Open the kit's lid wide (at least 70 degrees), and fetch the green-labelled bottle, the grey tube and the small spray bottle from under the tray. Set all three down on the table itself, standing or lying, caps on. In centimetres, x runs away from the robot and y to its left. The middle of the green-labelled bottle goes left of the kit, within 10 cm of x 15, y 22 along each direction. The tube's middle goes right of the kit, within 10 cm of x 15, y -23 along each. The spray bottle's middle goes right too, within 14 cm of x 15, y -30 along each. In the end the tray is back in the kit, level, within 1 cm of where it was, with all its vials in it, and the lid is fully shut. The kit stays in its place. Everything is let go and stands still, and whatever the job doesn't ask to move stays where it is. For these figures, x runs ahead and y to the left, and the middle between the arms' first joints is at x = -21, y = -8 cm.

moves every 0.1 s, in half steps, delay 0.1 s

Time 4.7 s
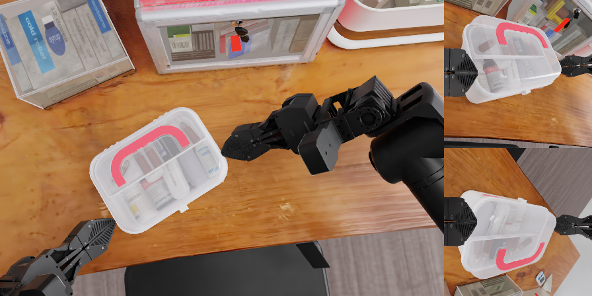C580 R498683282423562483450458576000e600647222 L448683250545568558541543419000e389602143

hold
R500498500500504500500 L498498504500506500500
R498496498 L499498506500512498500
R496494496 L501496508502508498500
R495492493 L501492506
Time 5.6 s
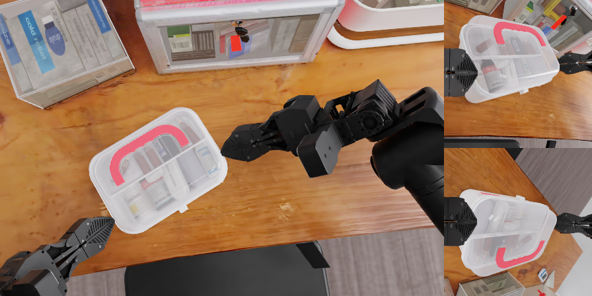C580 R498681282423562486453459578000e600647221 L448681251548569554538540416000e388602144

R487442507494504499500 L498442518491500493500
R482432514492506497500 L493432525489500493500
R472422531494510497500 L482424540487500493500
R465420540492512497500 L474422550485500492500
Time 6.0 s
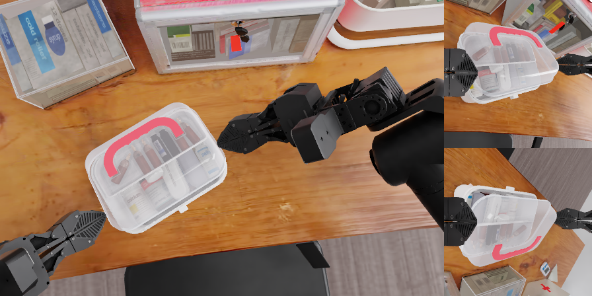C580 R496671284424564487456465583000e598647225 L447671253552572546541527413000e387603146

R456428554490512497500 L463430566485500492500
R449436565490512497500 L453438577483500492500
R444452568490508497500 L447452583483500492500
R442466568490504497500e448468593 L445466584483498492500
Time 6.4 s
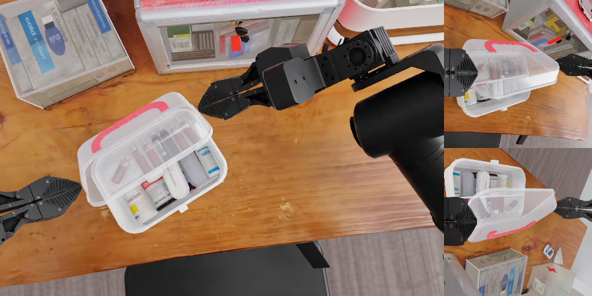C580 R488658297425566490464473590000e589647239 L440659265558574534542509410000e377606162

R447484561490500497500e455464582 L452484575485498492500
R454494553492496497500 L457496564485498492500
R461500540492496497500 L469504547487498495500
R469504529494496499500 L474508537490498497500
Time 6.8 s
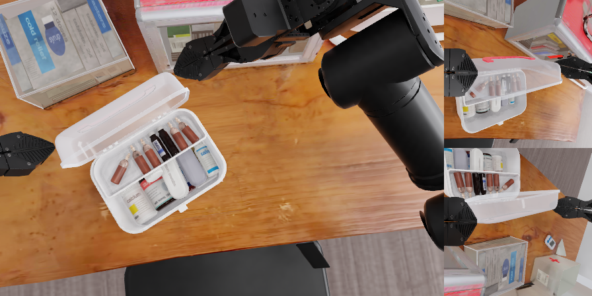C580 R479656310427567487465480592000e580641253 L431656278562574526543496410000e370600180

R478504518496498500500 L483508524494500497500
R485504512e494482521 L488506517496500498500
R507500507e515482514 L490500497
R528496503 L490496481504500500500
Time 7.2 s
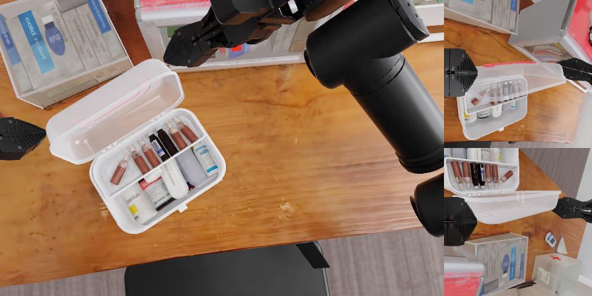C580 R476657314427567485465482592000e577638258 L427657282563574523543491410000e369597186

R535496512 L482496480
R530496517 L478498481
R519500514 L485498492
R509500509 L494500499
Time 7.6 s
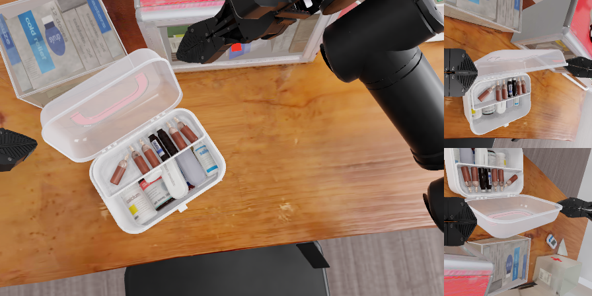C580 R481656315427567484464482592000e580637258 L424657278563574524543492410000e370600181

R504498502
hold
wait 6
R508502485500500500514 L500500496496492500514
R517504470500500500508 L501502492492486499508
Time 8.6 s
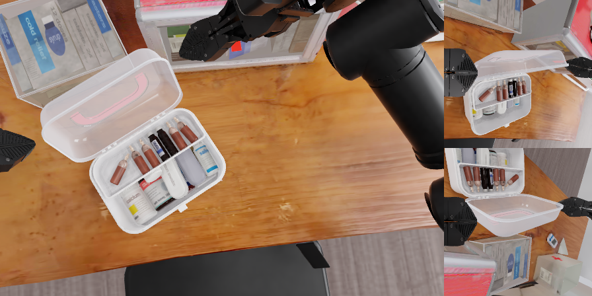C580 R483656316427567484464482592001e581637257 L423657278563574525544492411001e370600180

R529520441500498500506 L508502485486474498510
R537532420 L508502483482464500505
R517548397500498498507 L511502475480458500510
R492556386502494496507 L511504473478454498508
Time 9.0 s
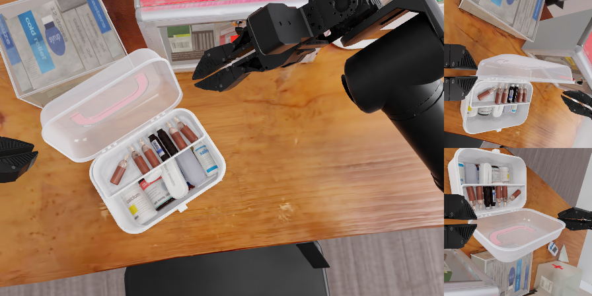C580 R488660303428567484463482591007e588641249 L424659275557577530564482425011e371603176

R452554390503488494505 L511504473478452498511
R420548399501486494500 L507502475478452500508
R402536405503484494500 L507502475478452500511
R399534409503484494500 L505506474476450499508
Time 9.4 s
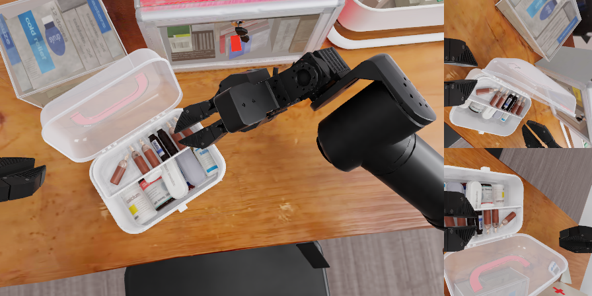C580 R478671283432571481456482588013e588646242 L426660270546582535585471457023e373607173

R406528419503484494500 L503510470474446497512
R417526429503486494500 L504512466470444497509
R441520451502490496500 L506516462470446499512e508476463
R462514464502494498500 L508516465472450499508
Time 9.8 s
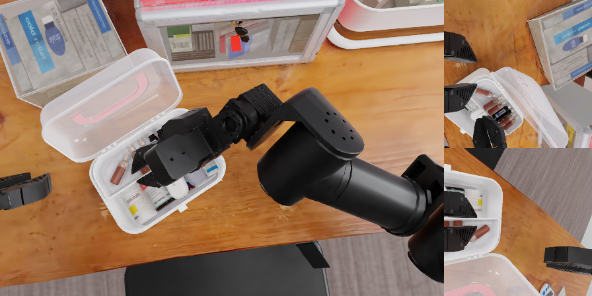C580 R461676268437574476447482583013e577649244 L426661265533588535594466498035e374605168

R481508486 L512512463474452497511
R493502493 L514510465474452497508
L516510467478456496511
L515510469480462496508
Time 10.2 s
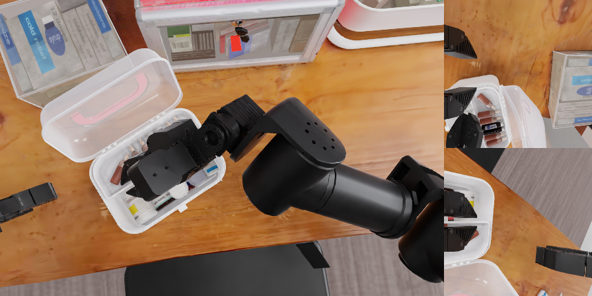C580 R457678265438574475446482582013e574649244 L427663259521593529586468539047e376603162

Re503494510 L515506477484474496505
Re503494510 L514504485490484499500
L509502491496494500500
L509500495
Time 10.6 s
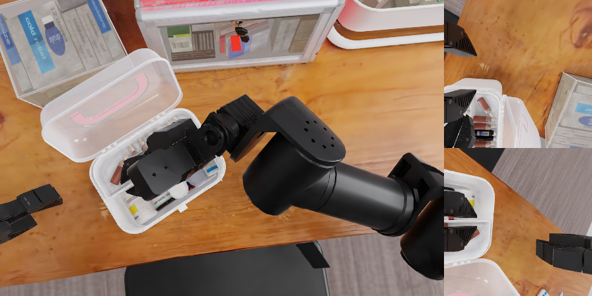C580 R457678266438574476446482582013e574649245 L428664255517595524577472557053e377603161

L504500498
hold
hold
hold
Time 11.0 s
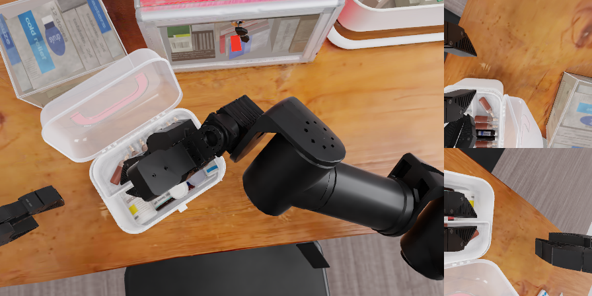C580 R457678265438574475446482582013e574649245 L428664255518595524577472557053e377603160

hold
hold
R500510502
R498520504
R500530504
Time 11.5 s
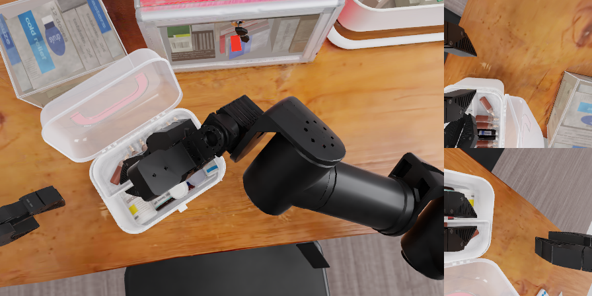C580 R457679266437574476446481582013e574649245 L429664255518595524577471557053e377603161

R500532502
R500530502
R500528502
R502518502498498498487
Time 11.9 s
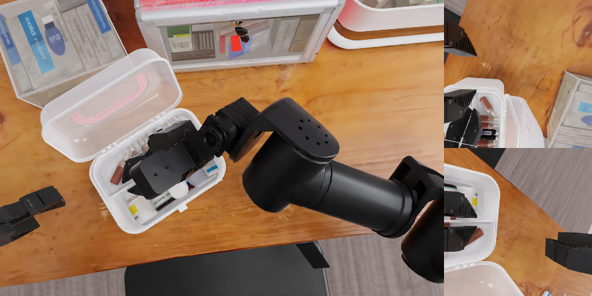C580 R456684267438574476446481582013e574649244 L429664255518595524577471557053e377603161

R502508500498498498487
R500502500498500500492
hold
hold
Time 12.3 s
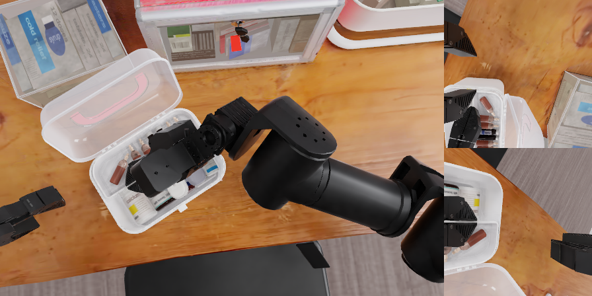C580 R457685267438574475446483582002e574649244 L429664255518595524577471557053e377603161

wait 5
R500486498
R500474496
R499458494
R496448496
R514452500504502502498
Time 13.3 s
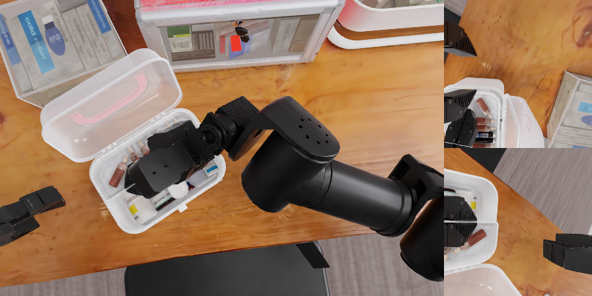C580 R457681265439574473445485582003e575649244 L429664255518595524577471557053e377603161

R534458504
R570480508502508500498
R591492510502512500498
R607500512500514500498 L511508507e490486515
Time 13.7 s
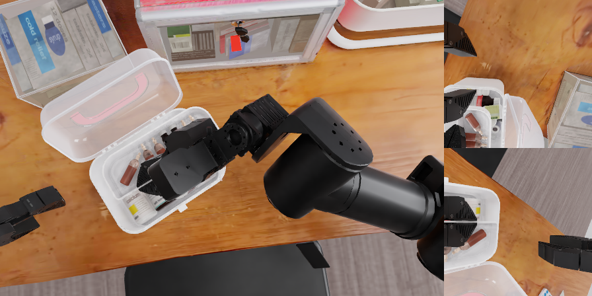C580 R467675265437574477449483584003e582647242 L429664255518595524577471557053e377603161

R611498512502512500498 L525514515504500502500e483484528
R613498514502514500498 L546526523506500505500
R613498514502514500498 L567534529508500505500
R613500514502512498498 L589544536507502507500
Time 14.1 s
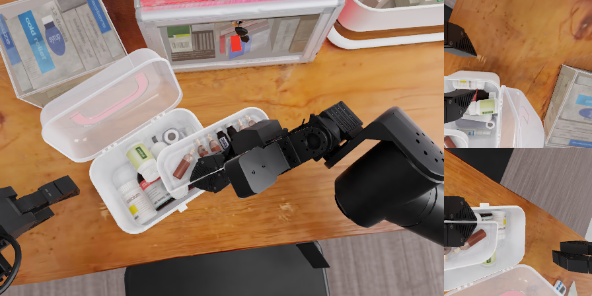C580 R489675268435574482456483588002e602642231 L435668261515595528577471557053e373600172

R611500514502512498498 L601552537507504507500
R595500510502512498498 L592550528508506505500
R580502509500510498498 L576546522506504505500
R556500504500506500498 L553534516
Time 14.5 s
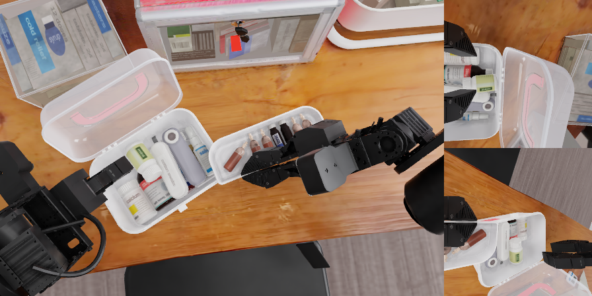C580 R509675270434574488464483592002e617633219 L452676270511593536579470553053e371595210

R542502507 L535524508502500504500
R522502504 L515510508
R508500503 L506506499
hold
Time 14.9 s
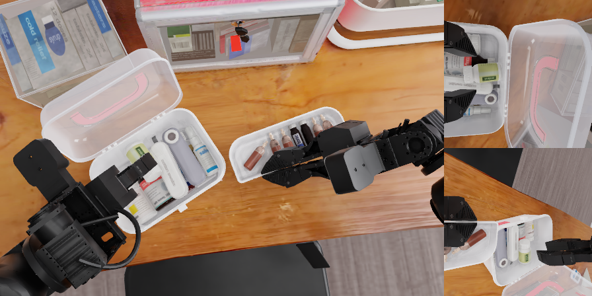C580 R516675270434574489466483592002e622628215 L459680272509592537580471553053e377598228

R498496502
R498496502
R498496502
hold
hold
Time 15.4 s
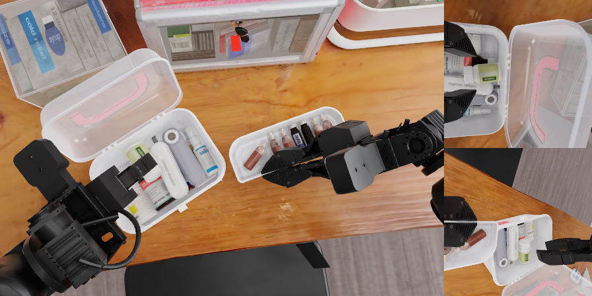C580 R516675270434574489466483592002e622628215 L459680272509592537580471553053e377598228

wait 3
L499514506506498497500
L501528512515494494500
L497556510519488492500
L501570512521486490500
L499570506511490493500
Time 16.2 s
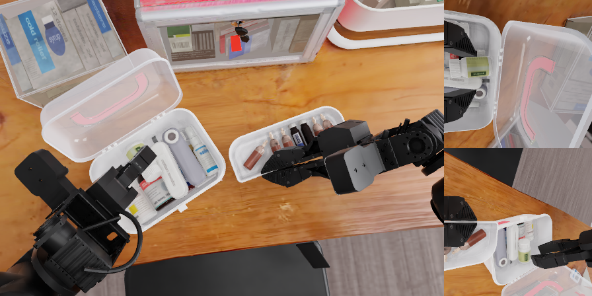C580 R516675271434574489466483592002e622628215 L459685278511585552574458553053e379605229

L503558508504496496500
L504538517
L504530515
L505514509500502500472
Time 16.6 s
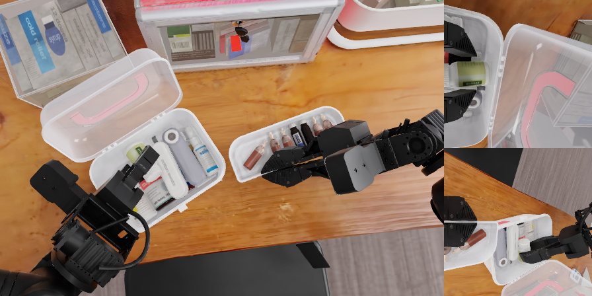C580 R516675271434574489466483592002e622628215 L459696280511582555571454553053e383613231

L504504502500502500472
L502500500500500500479
L500502498498500502485
L502502498500500500485
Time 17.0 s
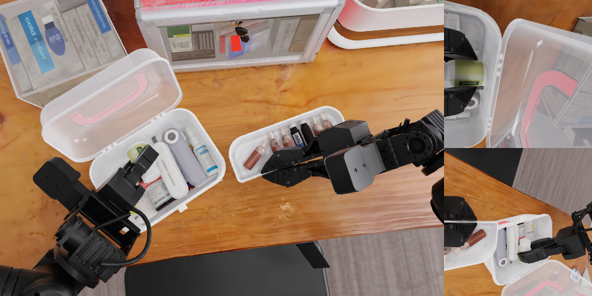C580 R516675271434574489466483592002e622628215 L459697281511582556571454553040e384613232

L502502498500500500485
hold
hold
hold
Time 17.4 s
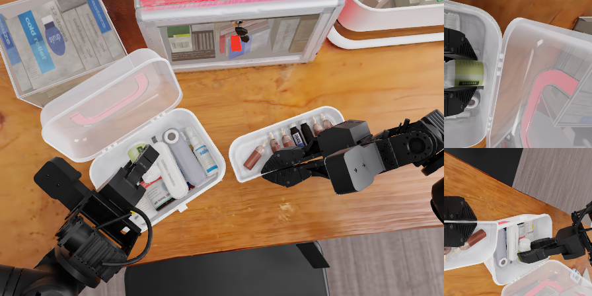C580 R516675271434574489466483592002e622628214 L459697281511582556571454553040e384613232

hold
R514504502500502500498 L499484494
R528508505500504500498 L499464490
R549514507500506500498 L499432492
R563518509498508498498 L499414490
R581526511498510498498 L484414482500506498490
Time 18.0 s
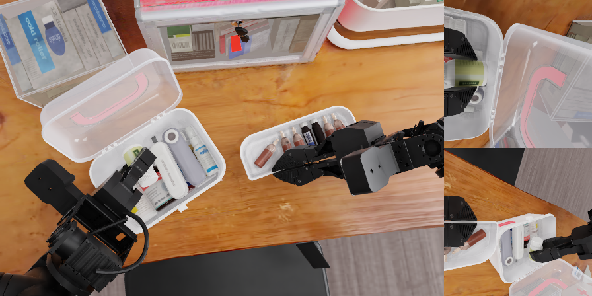C580 R522676272433574492468482593002e624625210 L459688278511583554572456554040e381609228

R591526510498510500498 L466420476496512498490
R597530511496512500498 L439444473494516499490
R597530513498512500498 L426464476496520500490
R595528512498512500498 L410482472494522499490e513518234
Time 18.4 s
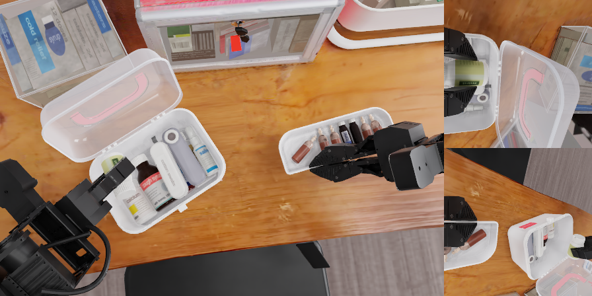C580 R540681274433574496474482595002e626622200 L451678271516586548578459548040e370598203

R597528513498512498498 L398486473494526499490e538524281
R595526512500510500498 L378502477495530510490e541512346
R595526512500510500498 L363516479498532520490e533502403
R597526513498512500498 L367544498508528537490e514496459
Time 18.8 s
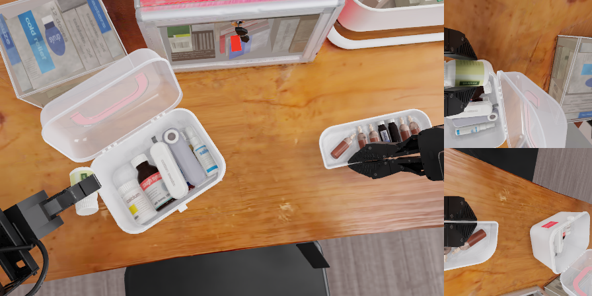C580 R558686277433574500480482596002e625622194 L436679265522589539587464533040e373600170

R595524514498512500498 L389564522517522546490
R583522513498510500498 L436586517516522542490
R571518512500508500498 L448600514514518538490
R551512508500506500498 L480592502506510519490
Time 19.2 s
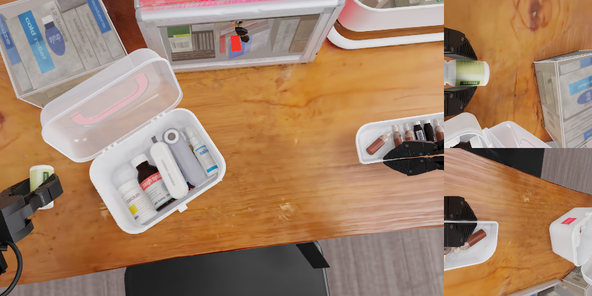C580 R576691279434575504486483597002e624623193 L414693269500588548599492514040e373600169

R538508506500506500498e506494505 L497580494
R518502504e506492503 L500554496
R508500501 L498534496
L500514500500500500514
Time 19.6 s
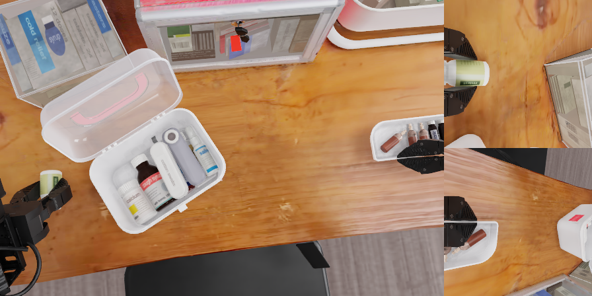C580 R582693280434575505488483598002e624622194 L413707268497587549599497512040e370600179

L500504502500500500514
L500498504502500500512
L498498504502500500505
L498498504
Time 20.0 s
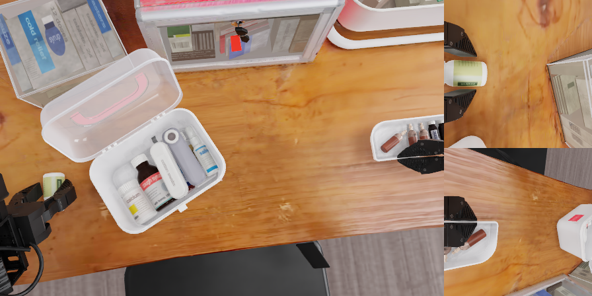C580 R582693280434575506489483598002e625622194 L413708268497587549599497511052e370600181

L498498504
L500498504
L500498504
L500498502
hold
